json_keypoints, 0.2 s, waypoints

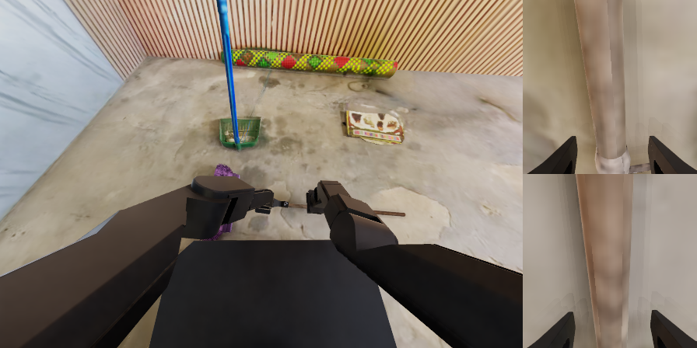R 486 -207 26, 3 13 -99, -100 9 -2, 49. L 502 20 38, 26 7 -96, -96 14 -25, 48. Base. Camera 218 27 808, 50 0 -86, -1 -100 0
{"right": {"points": [482.3, -222.2, 145.2, 519.9, -210.1, 26.8, 451.3, -204.1, 25.7]}, "left": {"points": [470.8, 11.3, 153.7, 469.5, 24.6, 29.6, 534.9, 14.9, 46.7]}, "base": [0.0, 0.0, 0.000]}

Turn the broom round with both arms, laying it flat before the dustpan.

{"right": {"points": [479.8, -220.8, 143.2, 516.4, -208.1, 24.4, 446.9, -202.0, 24.1]}, "left": {"points": [470.9, 17.3, 151.7, 468.7, 30.7, 27.4, 535.8, 20.8, 44.9]}}
